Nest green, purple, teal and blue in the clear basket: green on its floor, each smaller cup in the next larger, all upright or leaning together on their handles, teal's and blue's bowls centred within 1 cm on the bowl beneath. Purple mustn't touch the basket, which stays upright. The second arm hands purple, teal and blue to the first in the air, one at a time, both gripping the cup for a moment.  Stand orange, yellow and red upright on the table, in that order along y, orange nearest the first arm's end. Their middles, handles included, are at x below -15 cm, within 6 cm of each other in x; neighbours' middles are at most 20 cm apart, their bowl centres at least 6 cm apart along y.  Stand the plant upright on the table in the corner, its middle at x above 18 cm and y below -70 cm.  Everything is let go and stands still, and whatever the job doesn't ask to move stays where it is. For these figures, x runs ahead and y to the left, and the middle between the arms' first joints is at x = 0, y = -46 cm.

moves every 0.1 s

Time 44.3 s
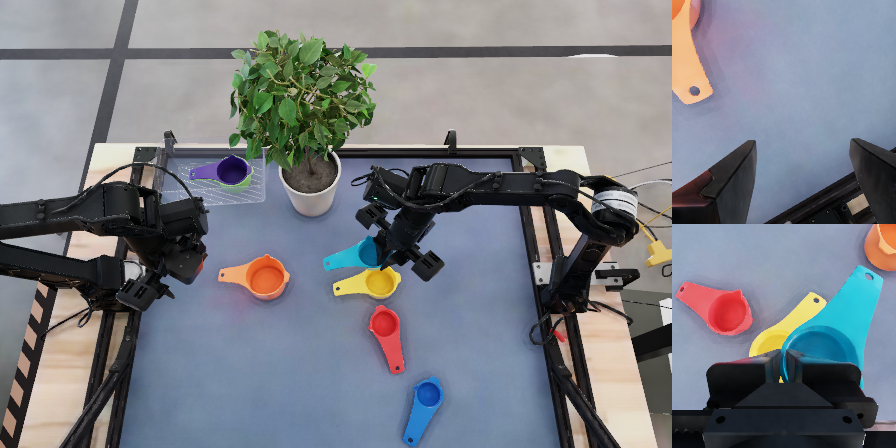C566 R527731329464587466431500572004 L432725317512596476457483411048

L525488509503492500500
L538483513504488500500
L548481516504485500500
L558481517505483500500
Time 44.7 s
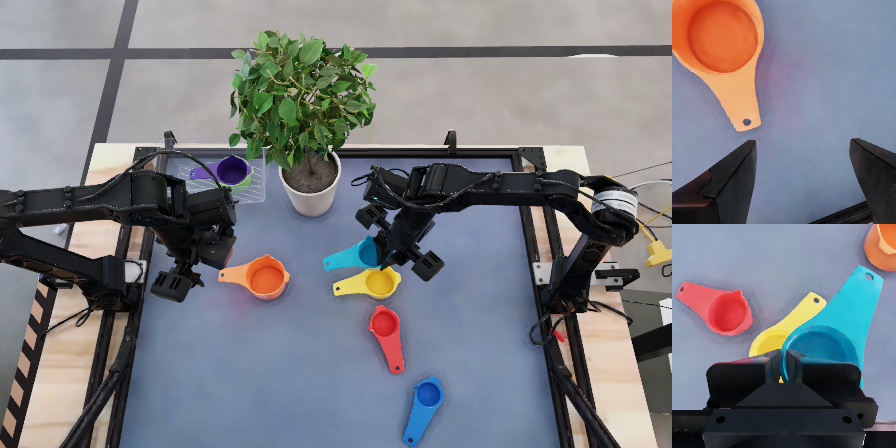C566 R527731329464587466431500572004 L448719322515598484473488405048

L566484516505481499500
L571488516505480498500
L572494515504480497500
L571499512503480496500
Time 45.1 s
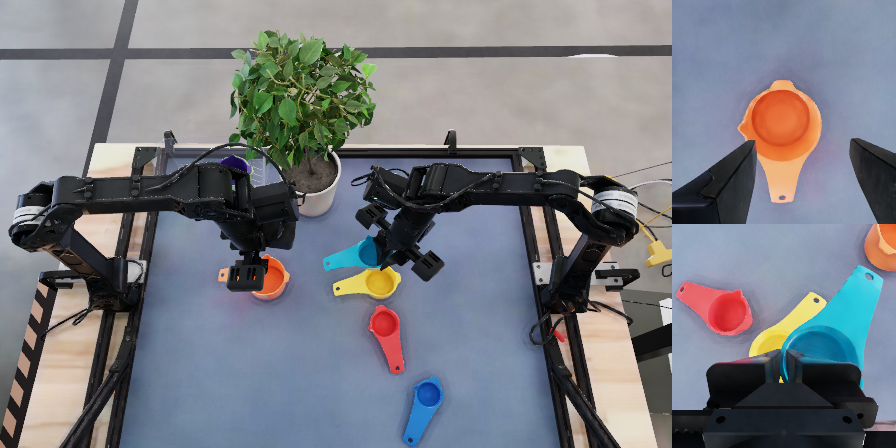C566 R527731329464587466431500572004 L476716328520598495499495400048

L566502509503481496500
L559505507503483496500
L549508505502486496500
L537507503501489497500
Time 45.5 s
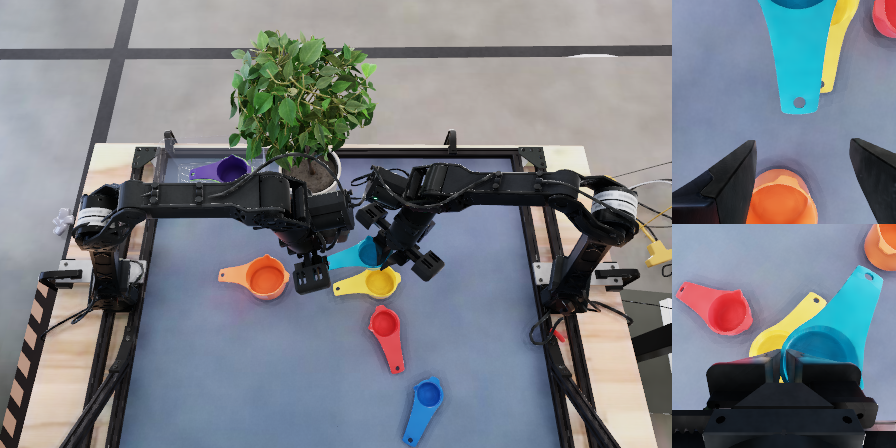C566 R527731329464587466431500572004 L498719330525597504521499402048

L522504501501494498500
L509501501
L502500500
hold
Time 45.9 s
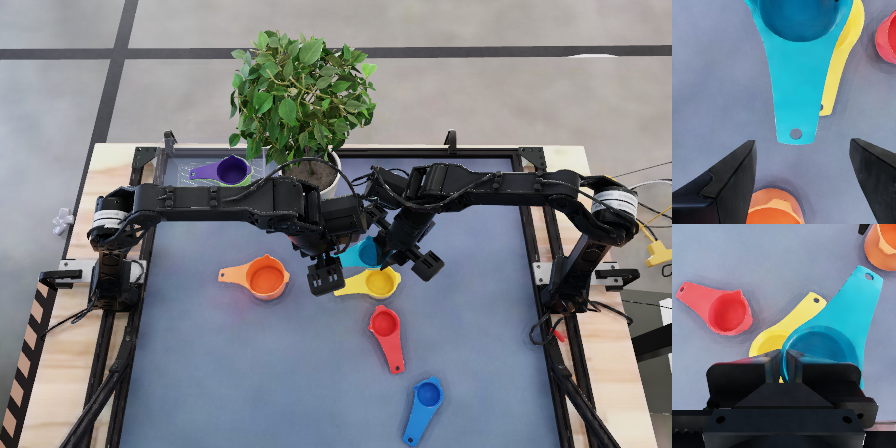C566 R527731329464587466431500572004 L502720331526597506525499403048

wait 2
L503506501500501499500
L506511503499502498500
L506514503499503498500
L505510502499503499500
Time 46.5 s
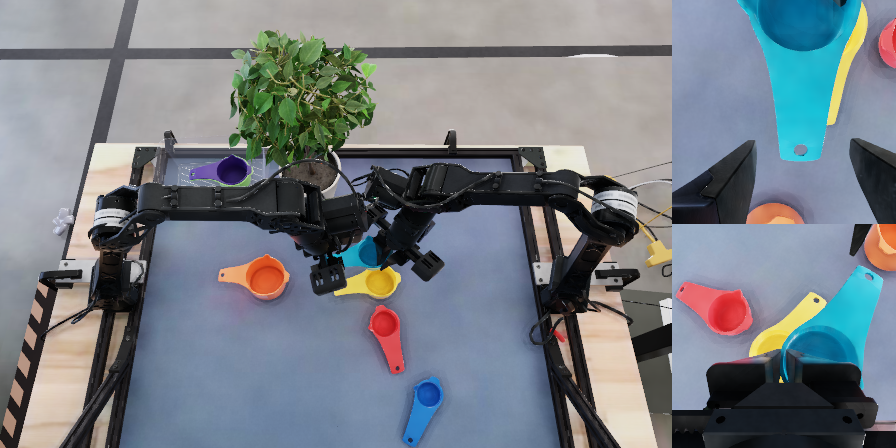C566 R527731329464587466431500572004 L504724332528596504522498403048

L504510501
L504512500
L503513500
L503513501
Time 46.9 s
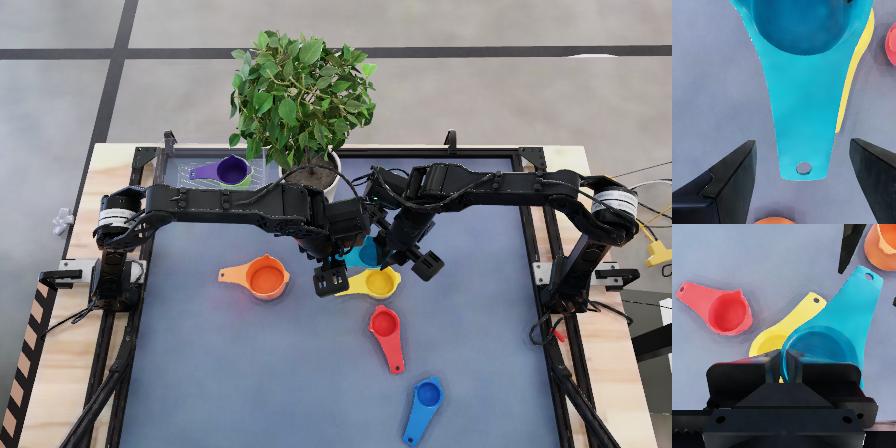C566 R527731329464587466431500572004 L505729332528596504521497402048

L504514501
L503509500500500500460
L501504500500500499460
L499500500500500500464
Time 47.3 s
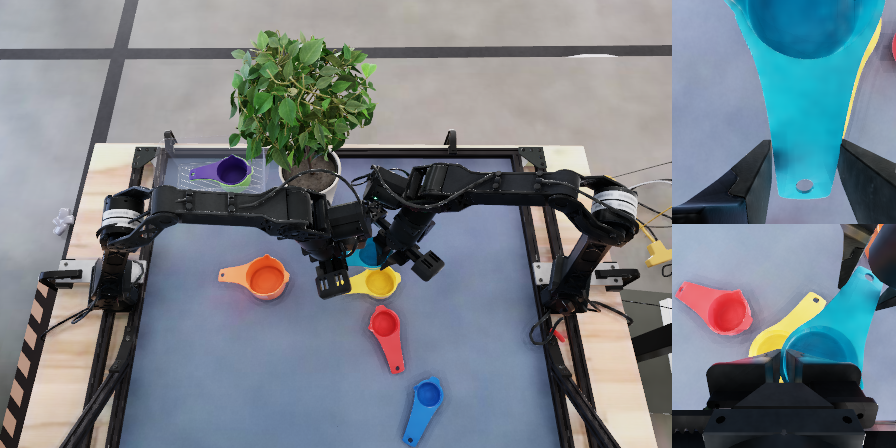C566 R527731329464587466431500572004 L506732332528596504521497402032

L499500500500500500469
L500499499500501500469
L500500500500500500469
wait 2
R501500500500500500522
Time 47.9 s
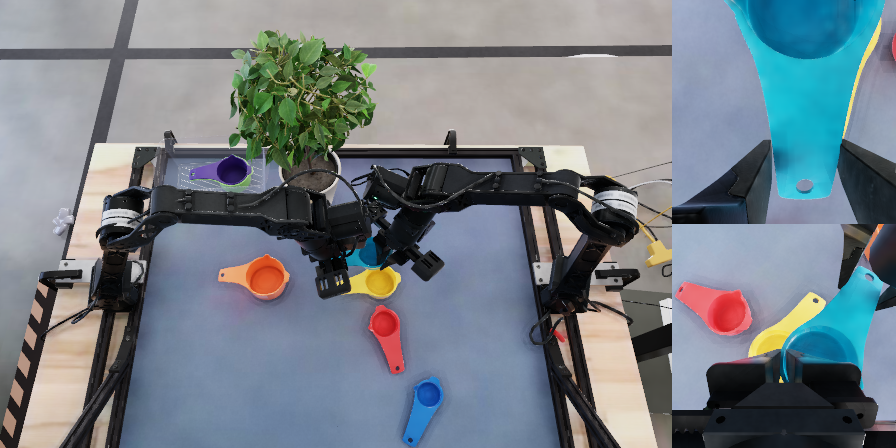C566 R527731329464587466431500572006 L506732332528596503521497402032

R500500500500500500522
R500501500500500500517
hold
hold
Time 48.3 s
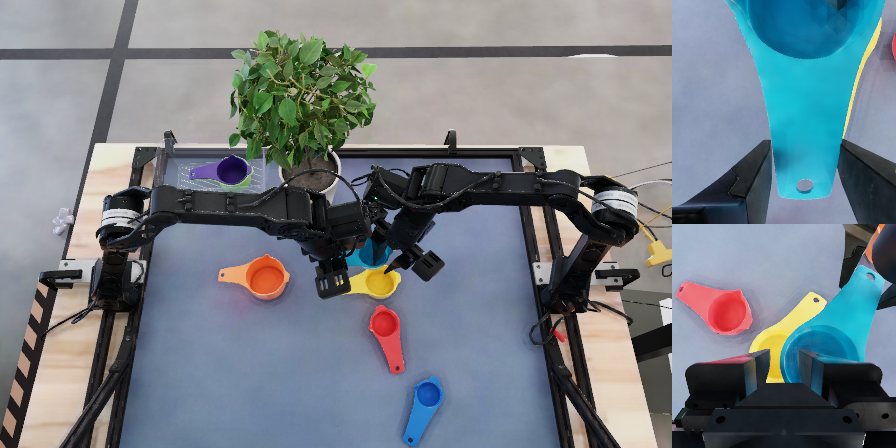C566 R527731329464587466431500572024 L506732332528596503521497402032

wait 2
R502495502
R505490504
R506486506
R505486505
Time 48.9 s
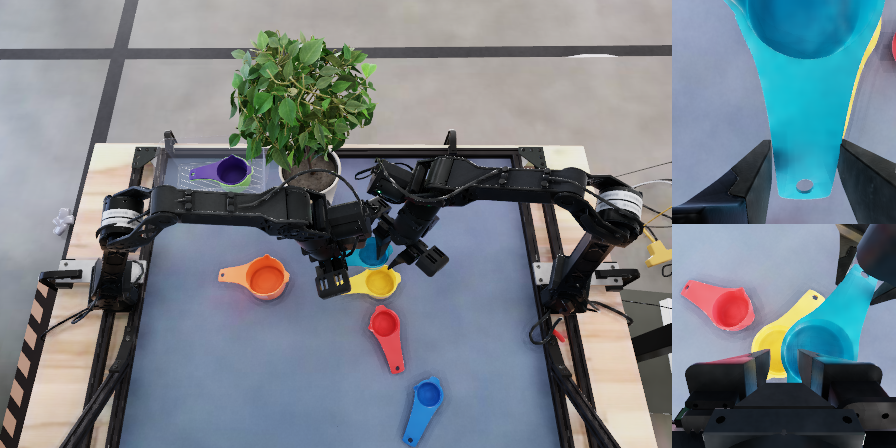C566 R529728331464587466431500572024 L506732332528596503521497402032

R502491503
R503492503
R503491504
R503491504
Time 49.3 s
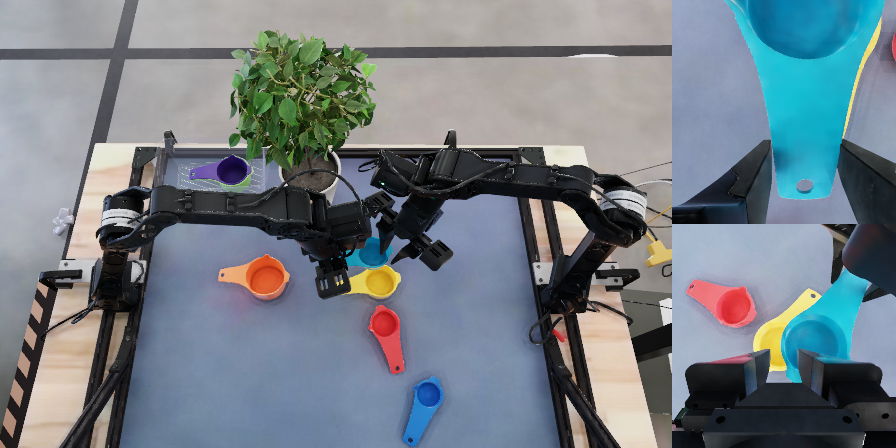C566 R530724332464587466431500572024 L506732332528596503521497402032

R503492503 L497498499
R503492503 L494497499
R503492502 L493497498
R502493503 L494497499
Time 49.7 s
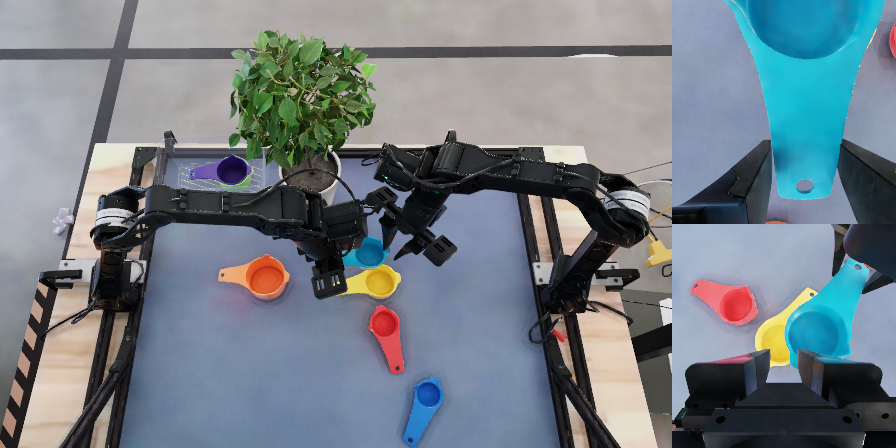C566 R531722333464587466431500572024 L504730332529596503521497402032

R502494503 L494497499
R502494502 L494497499
R501496501 L496499499
R501496502500500500508 L496498499
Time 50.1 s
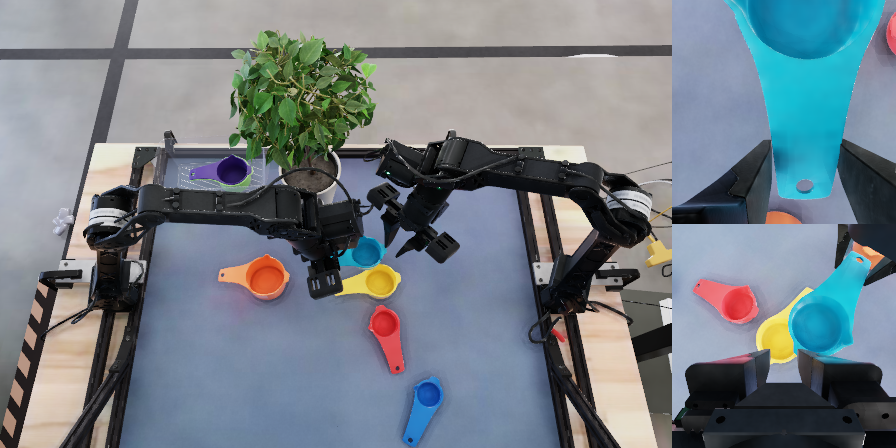C566 R532720334464587465431500572026 L502729331529596503521497402032

R502496502500500500508 L496498499
R502495502500500500505 L496498499
R502495502 L496498499
R501494502 L495498499
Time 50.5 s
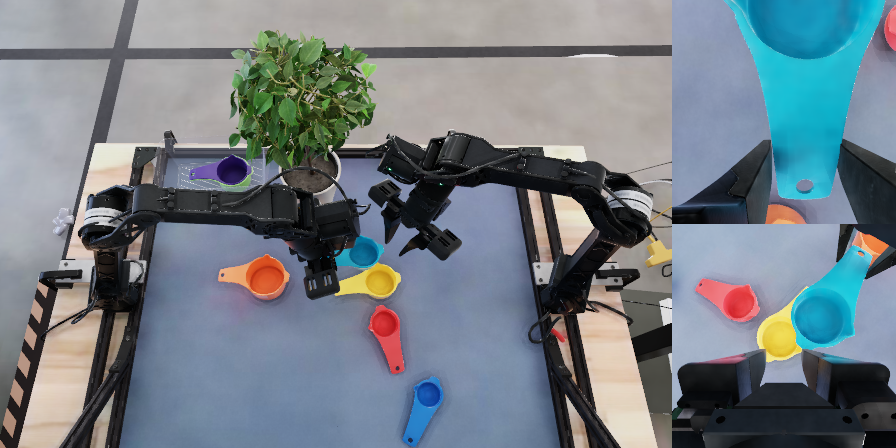C566 R533718335464587465431500572032 L501728331529596503521497402032

R501495502 L495498499
R502495502 L496498499
R502495502 L496498499
R502495502 L496498499
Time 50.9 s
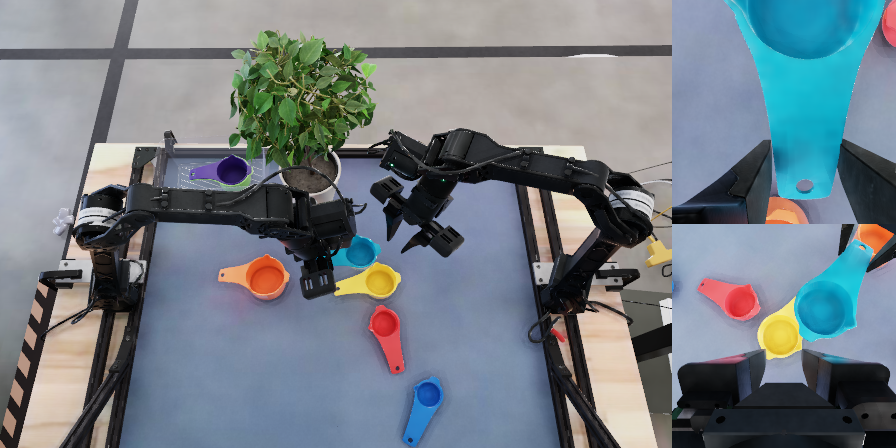C566 R533716335464587465431500572032 L499727331529596503521497402032

R501497501 L497499499
hold
hold
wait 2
L496499501
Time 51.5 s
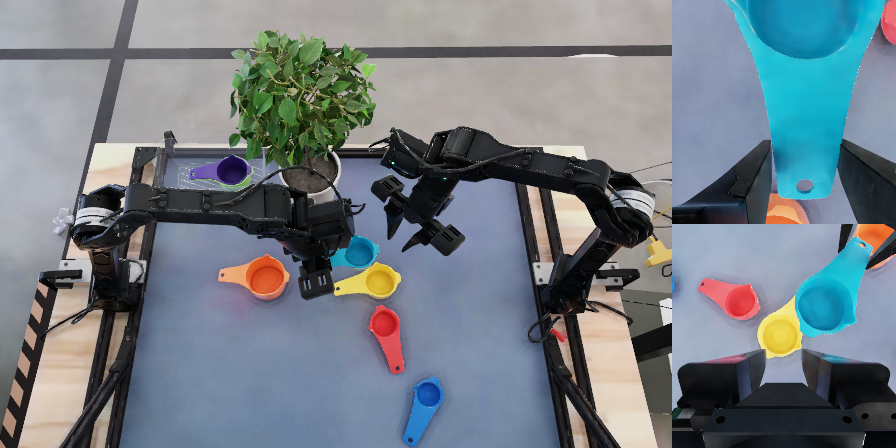C566 R534716336464587465431500572032 L499727330529596503521497402032

L487495503
L474490505500500501490
L462485507501500502490
L451483508
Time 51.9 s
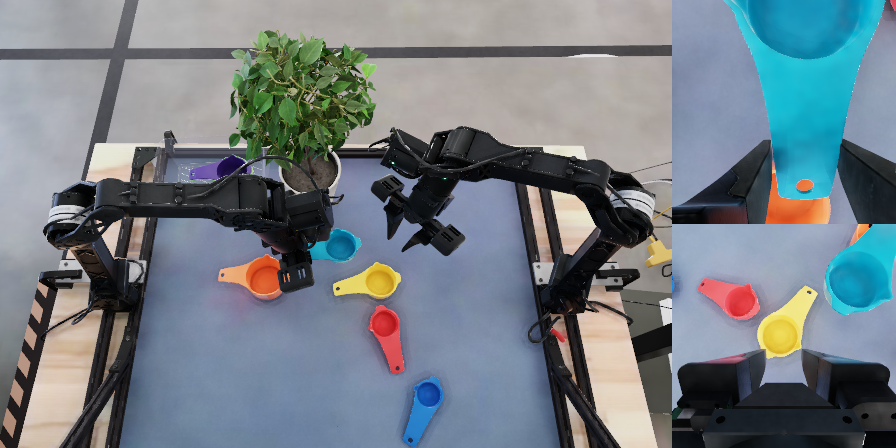C566 R533716336464587465431500572032 L487722333527596504521498402032

L442486507500500502490
L436489505500501503490
L434493503501501503490
L434498500501500503490
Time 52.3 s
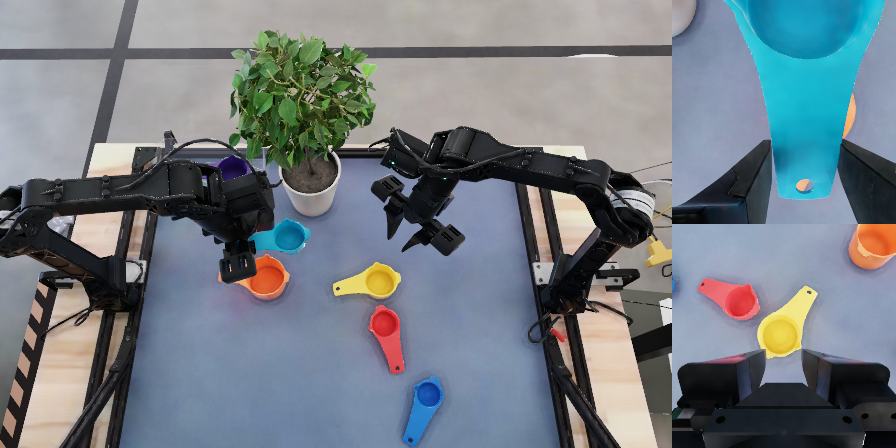C566 R533716336464587465431500572032 L462717335524597504521499402032

L437503498
L442507496500500502490
L450510495
L459510495500500502490
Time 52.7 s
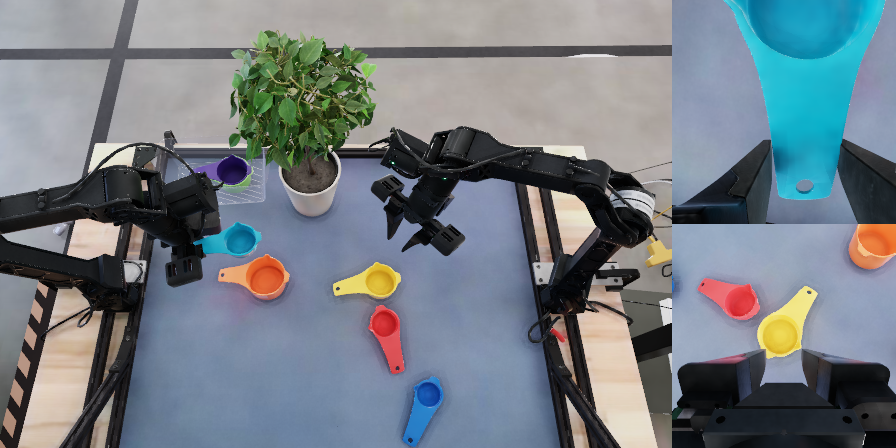C566 R533716336464587465431500572032 L440719333522597505522500402032

L470509496
L482506498
L493503499
hold
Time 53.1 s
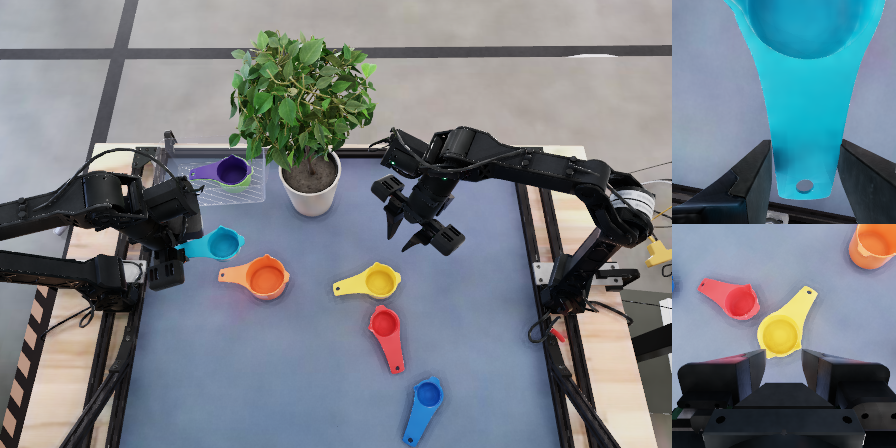C566 R533716336464587465431500572032 L433721333521598505522500402032

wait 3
L501499502
L504498507500501501490
L507496515500502501490
L510494523500503501490
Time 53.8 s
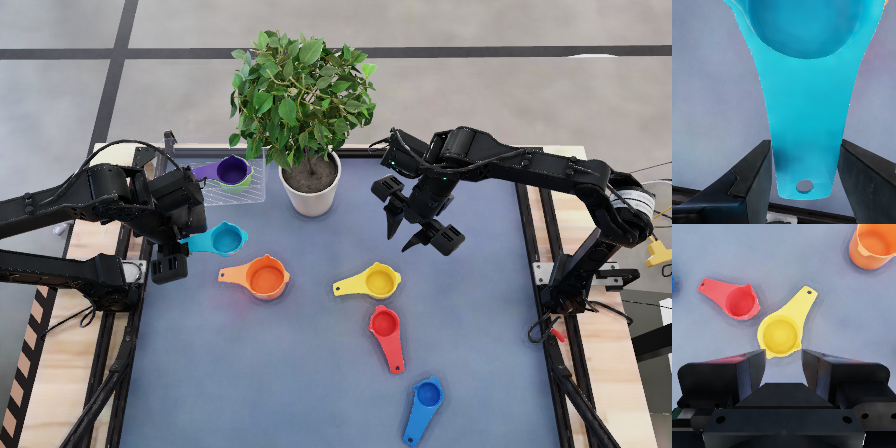C566 R533716336464587465431500572032 L435720336520598504520500402032

L511494531500503501490
L511494539500504500490
L508495547500504500490
L504497553500504500490
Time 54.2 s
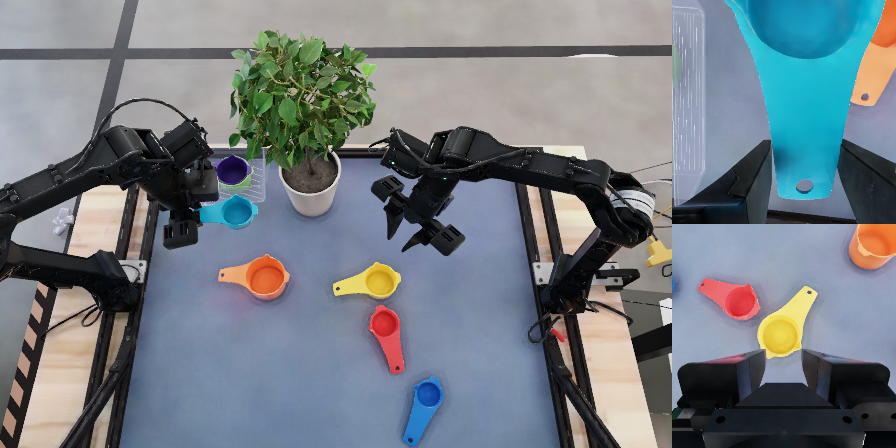C566 R533716336464587465431500572032 L439718353520598502515498401032

L499499557501504499490
L493502559501504499490
L487504559501504499490
L482505555501504498490
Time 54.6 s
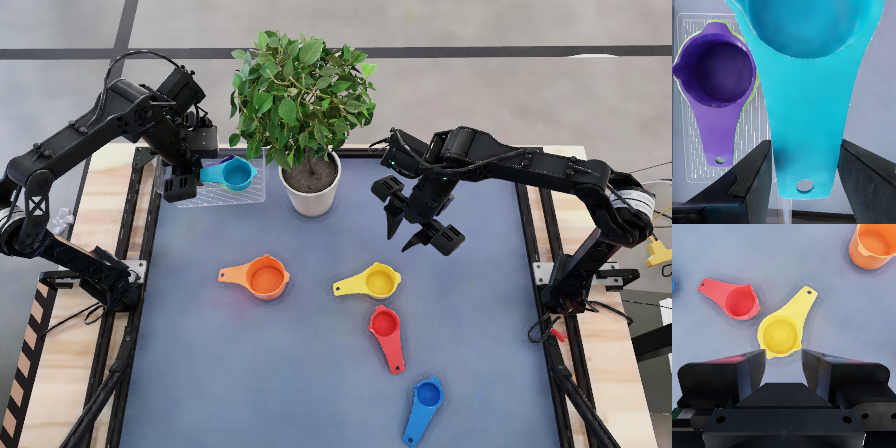C566 R534716336464587465431500572032 L436719375522597500510498401032

L480506549501504498490
L480506541502503498490
L483505530
L489503518
